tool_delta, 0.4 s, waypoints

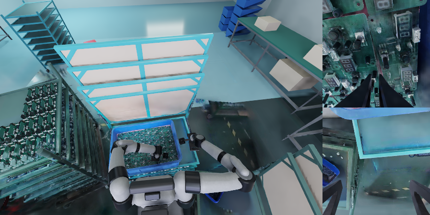R 227 1006 408, 2 100 3, -7 -3 100, 89. L -82 1189 360, -17 99 0, -2 0 -100, 10. Camera 1218, -1 79 62, 100 2 0

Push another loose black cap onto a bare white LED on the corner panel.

R500500500500500500499 L502500505500500500501
